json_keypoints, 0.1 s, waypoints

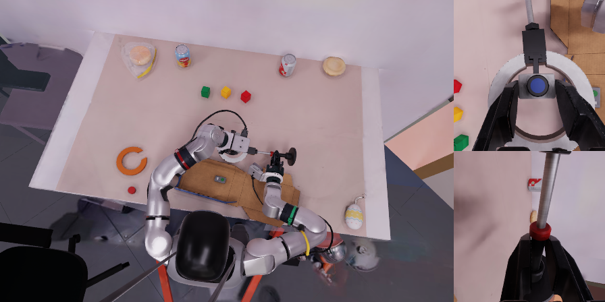R 369 -200 117, 97 -8 -22, 22 -2 98, 14. L 368 -55 153, 15 -52 -84, -95 14 -26, 37. Camera 2 -39 1057, 36 2 -93, 10 -99 2
{"right": {"points": [252.7, -189.8, 143.2, 365.7, -199.2, 100.5, 373.1, -200.0, 133.9]}, "left": {"points": [349.6, 7.2, 253.9, 340.8, -50.6, 145.2, 395.6, -58.8, 160.3]}}

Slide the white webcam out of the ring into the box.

{"right": {"points": [250.7, -190.7, 138.3, 364.3, -201.2, 99.8, 369.1, -201.6, 119.2]}, "left": {"points": [348.8, 8.1, 250.6, 358.7, -52.1, 146.8, 377.8, -54.7, 152.0]}}
